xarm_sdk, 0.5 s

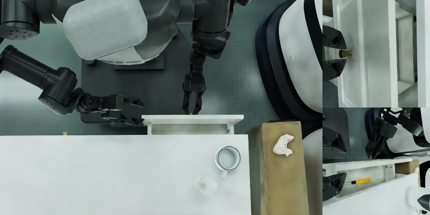R 197 35 10, 6 74 -67, 100 -8 0, 41. L 180 225 -131, 76 -8 -64, -9 -100 1, 19. Camera 393 103 1426, -15 0 -99, 1 100 0
right.set_servo_cartesian([197.0, 34.9, 9.6, -179.8, -48.1, 85.5])
right.set_gripper_position(381)
left.set_servo_cartesian([180.0, 224.7, -130.7, 179.4, -50.1, -4.9])
left.set_gripper_position(173)

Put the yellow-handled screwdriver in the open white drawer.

right.set_servo_cartesian([196.9, 34.7, 9.6, -179.8, -48.1, 85.5])
right.set_gripper_position(387)
left.set_servo_cartesian([214.5, 224.5, -130.7, 179.4, -50.2, -4.9])
left.set_gripper_position(0)
